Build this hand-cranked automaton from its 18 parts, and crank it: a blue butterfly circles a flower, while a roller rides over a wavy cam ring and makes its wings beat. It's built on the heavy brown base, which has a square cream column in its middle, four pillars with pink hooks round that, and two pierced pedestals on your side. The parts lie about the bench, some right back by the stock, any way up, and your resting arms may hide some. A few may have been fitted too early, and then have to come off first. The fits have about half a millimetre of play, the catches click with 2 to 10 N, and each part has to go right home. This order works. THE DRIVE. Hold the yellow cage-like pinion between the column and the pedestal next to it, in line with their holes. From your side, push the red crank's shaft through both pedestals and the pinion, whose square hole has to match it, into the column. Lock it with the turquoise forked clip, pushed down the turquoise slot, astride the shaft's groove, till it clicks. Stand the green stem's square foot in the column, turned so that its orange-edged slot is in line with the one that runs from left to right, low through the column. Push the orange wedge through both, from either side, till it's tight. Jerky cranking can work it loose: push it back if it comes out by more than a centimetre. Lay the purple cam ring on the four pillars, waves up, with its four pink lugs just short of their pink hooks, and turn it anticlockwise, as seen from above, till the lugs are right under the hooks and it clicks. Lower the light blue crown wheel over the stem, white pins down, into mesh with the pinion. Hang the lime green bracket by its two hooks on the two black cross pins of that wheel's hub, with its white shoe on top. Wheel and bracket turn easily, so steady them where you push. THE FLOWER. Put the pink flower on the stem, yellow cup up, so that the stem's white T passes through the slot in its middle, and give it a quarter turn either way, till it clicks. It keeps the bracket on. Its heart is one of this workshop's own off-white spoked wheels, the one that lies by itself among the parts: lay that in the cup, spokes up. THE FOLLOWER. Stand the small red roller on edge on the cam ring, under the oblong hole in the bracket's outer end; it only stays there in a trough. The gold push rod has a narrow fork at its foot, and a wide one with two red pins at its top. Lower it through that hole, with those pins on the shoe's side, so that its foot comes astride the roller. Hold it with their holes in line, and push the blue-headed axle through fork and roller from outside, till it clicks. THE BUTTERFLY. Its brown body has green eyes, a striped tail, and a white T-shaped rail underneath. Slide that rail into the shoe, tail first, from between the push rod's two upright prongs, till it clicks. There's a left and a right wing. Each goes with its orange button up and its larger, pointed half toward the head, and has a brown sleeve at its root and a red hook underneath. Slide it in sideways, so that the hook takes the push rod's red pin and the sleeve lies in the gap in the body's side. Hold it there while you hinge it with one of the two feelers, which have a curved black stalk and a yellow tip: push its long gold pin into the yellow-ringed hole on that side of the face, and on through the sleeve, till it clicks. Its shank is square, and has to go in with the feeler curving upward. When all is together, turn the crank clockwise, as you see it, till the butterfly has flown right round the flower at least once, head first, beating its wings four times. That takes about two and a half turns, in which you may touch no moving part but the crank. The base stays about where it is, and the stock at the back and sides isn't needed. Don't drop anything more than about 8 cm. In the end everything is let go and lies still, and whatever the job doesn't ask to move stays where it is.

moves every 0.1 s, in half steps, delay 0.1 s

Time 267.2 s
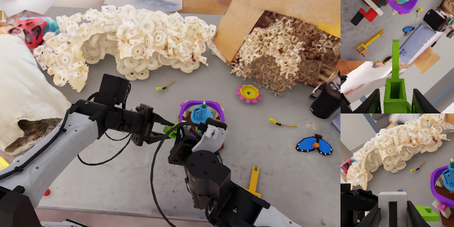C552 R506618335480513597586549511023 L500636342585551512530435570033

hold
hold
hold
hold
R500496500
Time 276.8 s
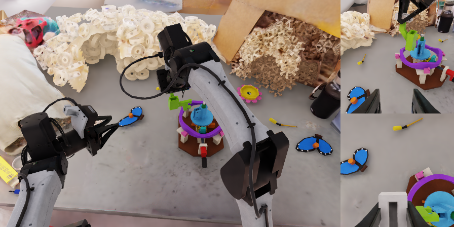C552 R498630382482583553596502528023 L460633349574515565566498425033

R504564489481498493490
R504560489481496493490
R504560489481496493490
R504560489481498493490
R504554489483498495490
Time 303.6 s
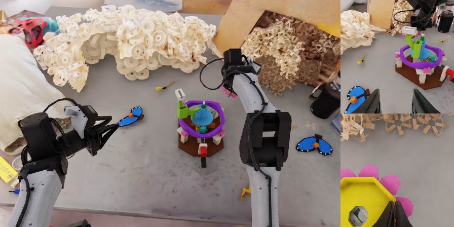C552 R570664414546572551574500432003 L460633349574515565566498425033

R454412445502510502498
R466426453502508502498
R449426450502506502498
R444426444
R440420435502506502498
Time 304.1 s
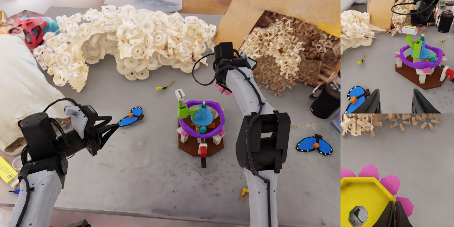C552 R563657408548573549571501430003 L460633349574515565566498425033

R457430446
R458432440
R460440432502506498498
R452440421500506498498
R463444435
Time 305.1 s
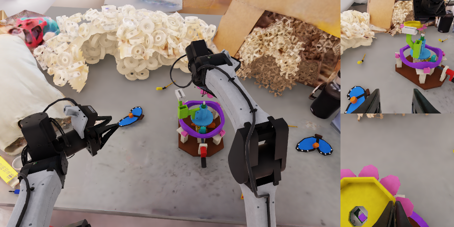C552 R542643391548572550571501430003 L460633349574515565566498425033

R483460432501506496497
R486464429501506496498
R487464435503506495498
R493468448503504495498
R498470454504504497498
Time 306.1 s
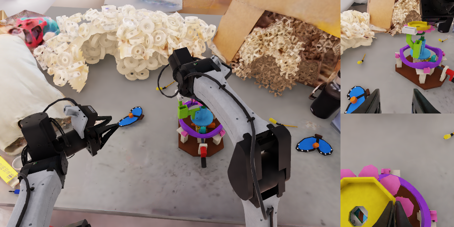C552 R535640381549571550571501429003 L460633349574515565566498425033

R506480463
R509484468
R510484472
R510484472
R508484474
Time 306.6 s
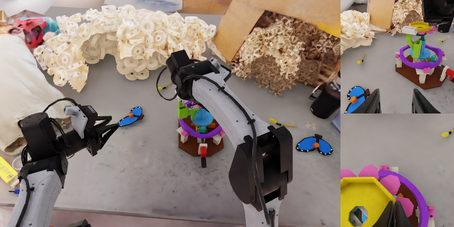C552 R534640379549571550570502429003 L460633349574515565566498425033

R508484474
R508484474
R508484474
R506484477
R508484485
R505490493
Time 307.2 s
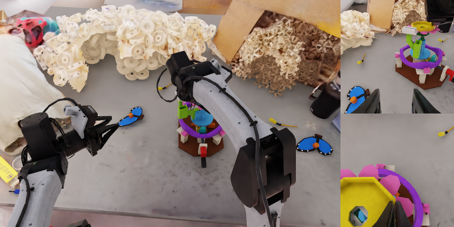C552 R535638376550571550570501429003 L460633349574515565566498425033

R504498497
hold
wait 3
R503504504
R505508505502502500498
R505510505
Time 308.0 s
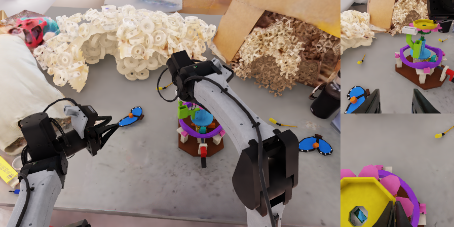C552 R535638376551570550570500428003 L460633349574515565566498425033

R503510506
R501504508
R501498508
R501496508
R501498506
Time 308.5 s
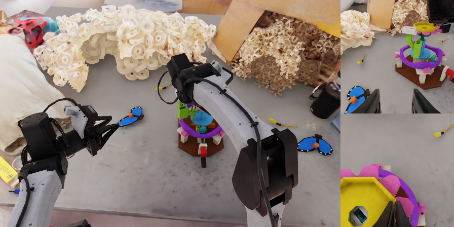C552 R535640376552570549570499428003 L460633349574515565566498425033

R501498506
R501498506
R501496506
R501496504
R500496502
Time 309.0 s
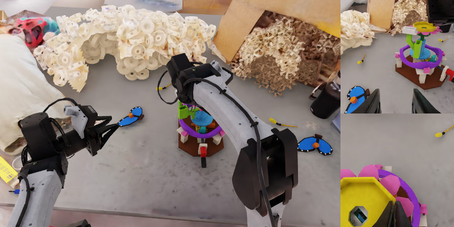C552 R535640376551570550569500428003 L460633349574515565566498425033

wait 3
R498498500
R496500501
R496502501
R498504500
R498506500
R500510500
R500514498498498500498
R500516498
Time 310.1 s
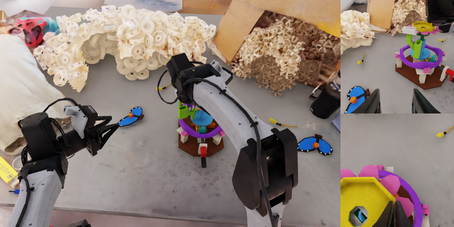C552 R535640376551570550569501428003 L460633349574515565566498425033

R500516498
R498514498
R498514498496498499498
R498514498
R500512500
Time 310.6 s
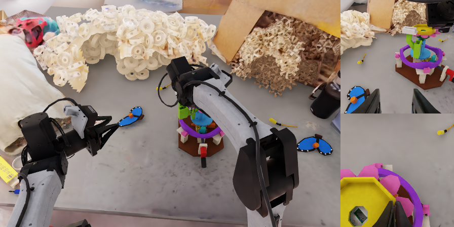C552 R535642376551570550569501428003 L460633349574515565566498425033

R500512500
R500512498
R498512498
R498512498
R500510498
R500510498
R500510498
R498506500
R498506500
R500506500
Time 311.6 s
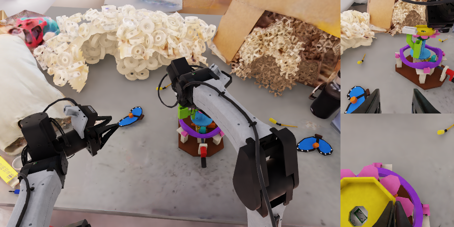C552 R535643376551570550570500428003 L460633349574515565566498425033

R500506500
R500506500
R498506498
R498506498
R498506500
R500506500
R500506500
R500504500
R500504500
R500504500
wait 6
R500500500
R500502500
R500504500502500502498
R500504500
R498506500
hold
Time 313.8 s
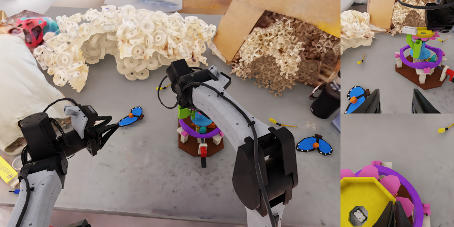C552 R535645376551570549570500428003 L460633349574515565566498425033

R500500500
R500500500504500501498
R500504500
R499506496
R501506496
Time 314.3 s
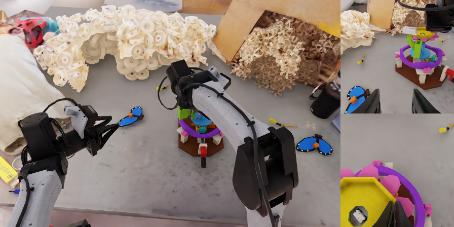C552 R535645376551570550570501428003 L460633349574515565566498425033

R499506496
R499504496
R501506496
R499504496
R499504496
R499504496
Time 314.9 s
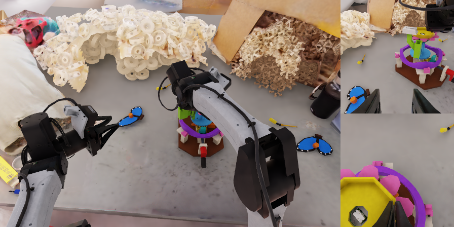C552 R535645376551569551570502428003 L460633349574515565566498425033

R500504498
R500504498
R500504498
R504504499498498500498
R506504499498496500498
R506504501498492500498
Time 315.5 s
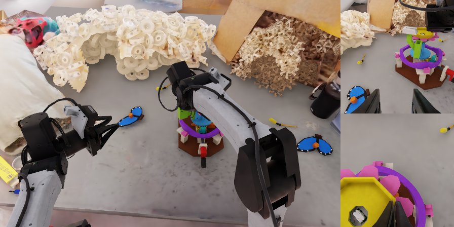C552 R535645376551569552570503428003 L460633349574515565566498425033

R502504502496488499498
R503504504494486499498
R503504504494486501498
R503504504494484501498
R503504504494484501498
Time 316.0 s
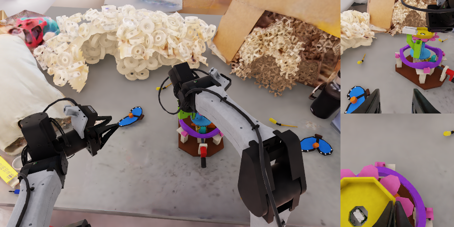C552 R535645377548568555574502432003 L460633349574515565566498425033

R503504504494484501498
R503504504494484501498
R503504504494484501498
R503504504494484501498
R503504504494484501498
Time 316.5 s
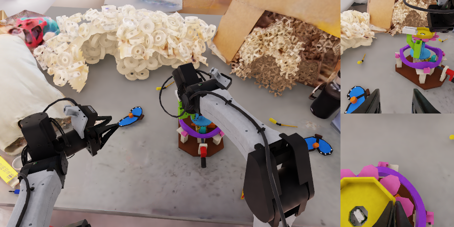C552 R535645377544568558578502438003 L460633349574515565566498425033

R503504504494484501498
R503504504494484501498
R503504504494482501498
R503504504496482501498
R503504504496482499498
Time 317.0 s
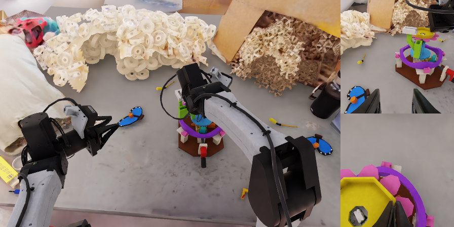C552 R535645378539568561583503444003 L460633349574515565566498425033

R503504504496482499498
R503504504494482499498
R501504504494482499498
R501504504494482499498
R501504504496482499498
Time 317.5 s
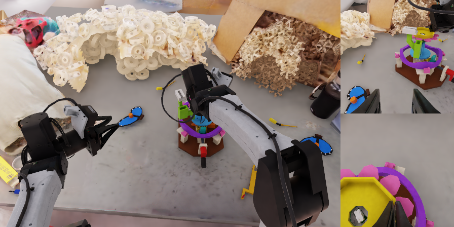C552 R535645378535568564587502451003 L460633349574515565566498425033

R501504504496482501498
R501504506496482501498
R501504506496482499498
R501504506496482499498
R501504506496480499498
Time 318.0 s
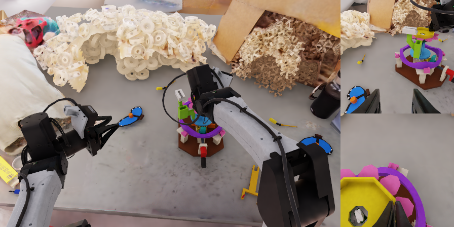C552 R536645379529568567591502458003 L460633349574515565566498425033

R501504506496480501498
R501504506496480501498
R501504506496480499498
R501504506496480499498
R501504506498480498498
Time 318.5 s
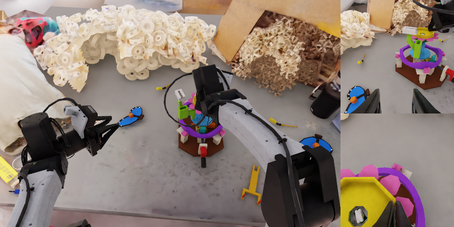C552 R536645380523569569594502467003 L460633349574515565566498425033

R501504506498480498498
R499504506498478498498
R501504506496478499498
R499504506496478499498
R499504506498478498498
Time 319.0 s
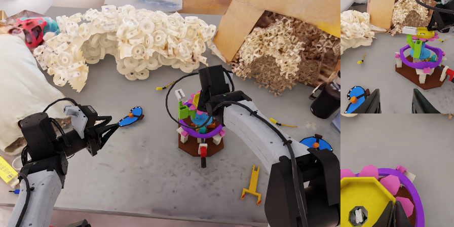C552 R535645380515569571597502477003 L460633349574515565566498425033

R499504506498478498498
R499504506498478498498
R499504506498476498498
R499504506498476498498
R499504506498476498498
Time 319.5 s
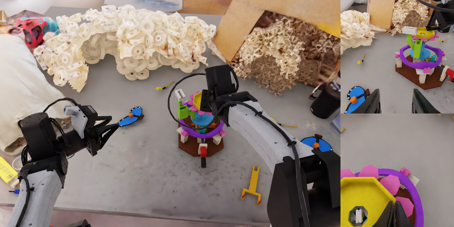C552 R535645381507569572599502488003 L460633349574515565566498425033

R499504506498476498498
R497504507498474498498
R497504507500474498498
R497504507500472498498
R495504507500472498498
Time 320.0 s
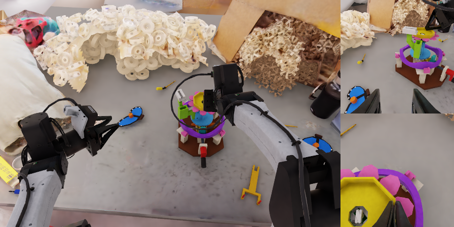C552 R535645382498569572600502501003 L460633349574515565566498425033

R495504507498470498498
R495504507498468498498
R493504509500468498498
R493504509500470498498
R493504509500470498498
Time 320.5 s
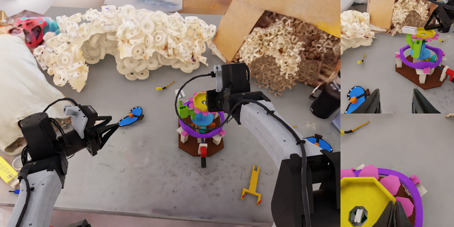C552 R535645383487569571599502517003 L460633349574515565566498425033

R493504509498472498498
R494504511497472496498
R493504509497472496498
R495504509497474496498
R495504507498474498498
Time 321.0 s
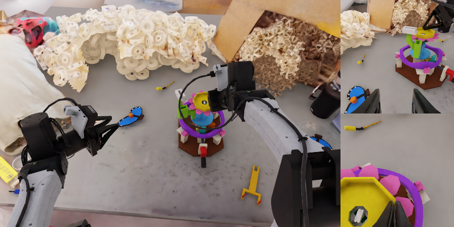C552 R534645384477569569595501530003 L460633349574515565566498425033

R495504507496474499498
R495504507496476499498
R495504507498476498498
R495504507498476498498
R495504507498476498498
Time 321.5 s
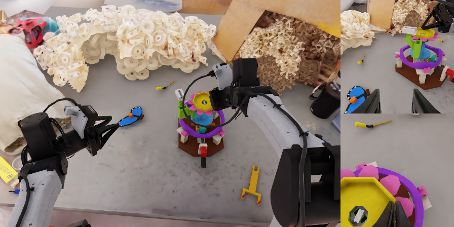C552 R533645384469569566591501542003 L460633349574515565566498425033

R495504507498478498498
R495504505498478498498
R495504505498478498498
R495504505498478498498
R495504505498478500498
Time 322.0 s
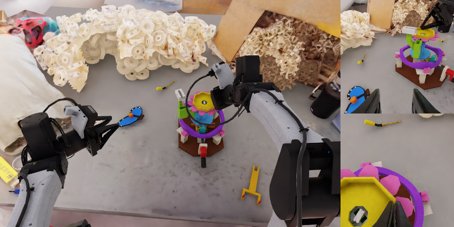C552 R532645385462569562586501552003 L460633349574515565566498425033

R495504505498480500498
R495504505498480500498
R495504505498480500498
R495504505498480500498
R495504505498484500498
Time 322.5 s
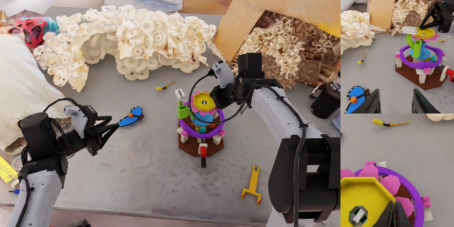C552 R532645385456569558580501560003 L460633349574515565566498425033

R496504503498488500498
R496504503498492500498
R498504502498494500498
R498504502496494501498
R498504502
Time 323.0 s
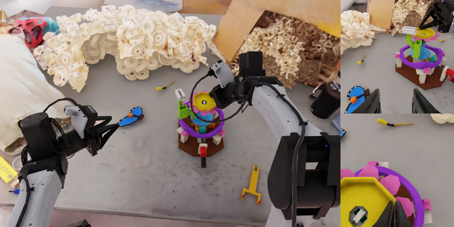C552 R532645385454569556578501563003 L460633349574515565566498425033

R498504500
hold
hold
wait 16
R500502502500496500498
R498502502500492500498
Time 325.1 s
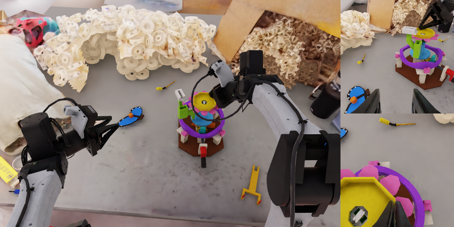C552 R531645385453570554577502564003 L460633349574515565566498425033

R498502502500488500498
R496502503502486498498
R496502501502486498498
R496502501502486498498
R498502502504488497498
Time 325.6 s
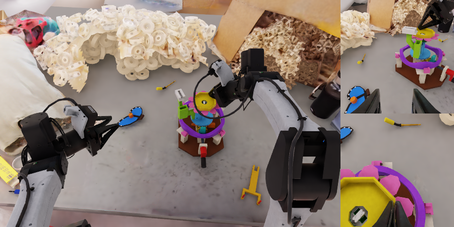C552 R531645386449569551572503569003 L460633349574515565566498425033

R498502500502492498498
R500502500502496498498
hold
hold
hold
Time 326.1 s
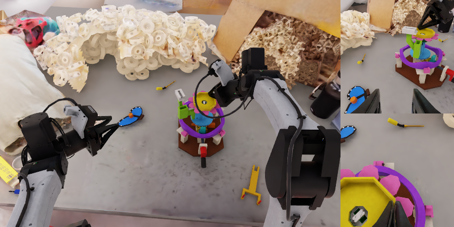C552 R531645386447569549570503571003 L460633349574515565566498425033

R500498500502500498514
R502496500500500500514
R502494502500500500511
R502486502
R498486502
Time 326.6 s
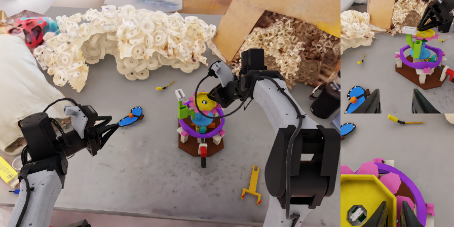C552 R531647386448570548571504571015 L460633349574515565566498425033

R498486502
R498486502
R500486502
R498486502
R498486502
R498486502
R500488502
R501488504
R499488504
R498488502
R498488502
R499488504
R498488502
R498488502
R501490504
R501490504
R498490502
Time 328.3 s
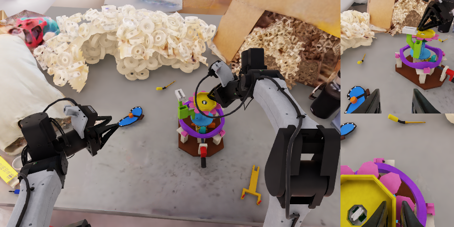C552 R531647385448570548570504571015 L460633349574515565566498425033

R498490502
R498492502
R500492502
R500492502
R500492502
R498494500
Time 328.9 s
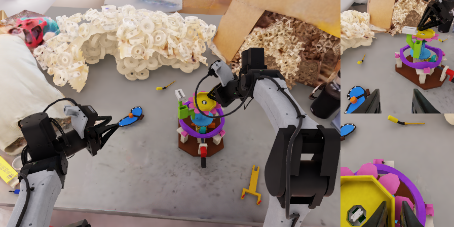C552 R531646386448570548570504571015 L460633349574515565566498425033

R498494500
R500488500 L497508517487492496540
R500480500 L493516532475484494540
R503474495502502502500 L485524545464474492540
R506476489 L480526552460470492519
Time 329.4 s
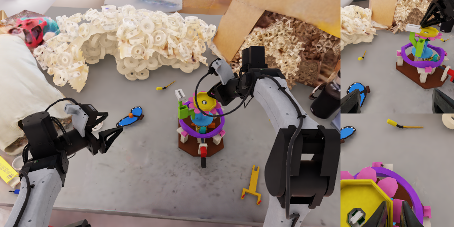C552 R531643387448569550570501571015 L460635352572519567569490429081

R514476477 L476530551458466491510
R521476470 L474534551458464491500
R532472462494500499500 L474536549456462491500
R537466457 L471536547458460493500
R550480449494498501500 L473534543461462494500
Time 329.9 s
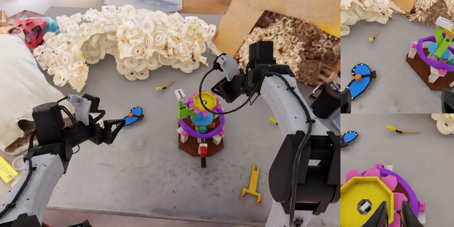C552 R535636383448568552571500571015 L456641362560534573580471448091

R563498443493498505500 L474534537465464496500
R567516442489496506500 L475530531469468497500
R566536436488496510500 L476528528471470499500
R559544431486494513500 L476526526473470498500
R556544426488492514500 L478528526475470498500
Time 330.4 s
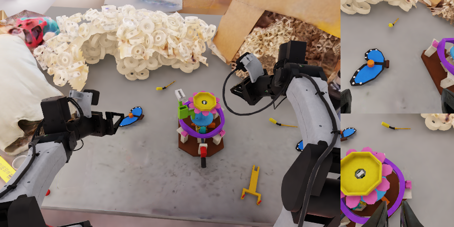C552 R550633375446565553571502570015 L453647368548547575587461469091

R537530443490492512500 L483520519482476499500
R533524442494494513500 L483520519482476499500
R533524434497494517500 L481520521482476501500
R542528422497496521500 L480522524478472502500
R534522439497498517500 L483520517482478501500
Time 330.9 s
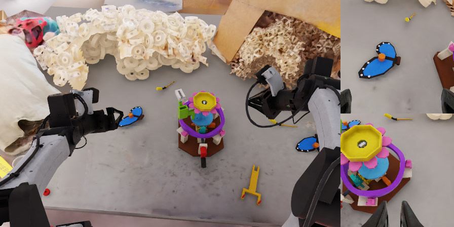C552 R561635365442561554571505570015 L450652371538555574590458486091

R530520438499498518500 L482520515482476501500
R525518431501498520500 L480522515482474501500
R533518417504500524500 L481526519480472501500
R526514435501500520500 L484520515484476503500
R522510436506502523500 L482522515485474505500
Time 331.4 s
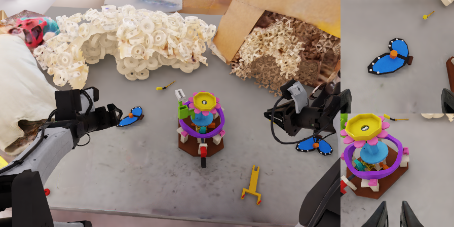C552 R572635354441553560574506567015 L448656374528564572591458502091

R517508430510502525500 L480522515483472505500
R521508417513506528500 L477526518481470505500
R532500414519512527500 L472530517479464506500
R526494414523514529500 L470534515477460508500
R511496431519510527500 L473528511481466507500
